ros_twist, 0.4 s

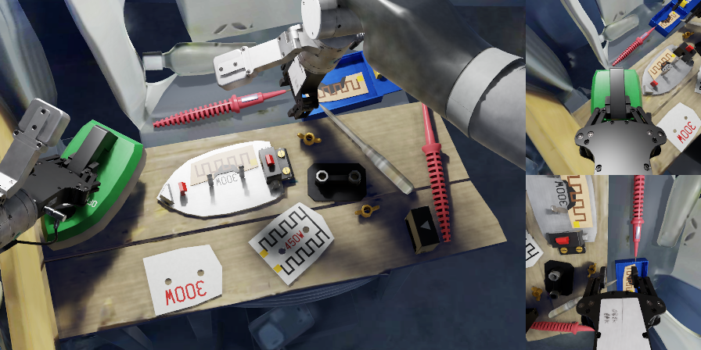R 570 -78 131, 8 19 -98, 100 3 9, 42. L 502 230 191, 54 -46 -71, -65 -76 0, 22. Camera 124 68 1119, 32 -7 -95, -22 -97 0

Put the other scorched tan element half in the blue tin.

right_twist: {linear: {x: -0.069, y: 0.131, z: 0.020}, angular: {x: -0.01, y: 0.09, z: 0.00}}
right_gripper: {position: 0.042}
left_twist: {linear: {x: 0.000, y: 0.000, z: 0.000}, angular: {x: 0.00, y: 0.00, z: 0.00}}
left_gripper: {position: 0.000}
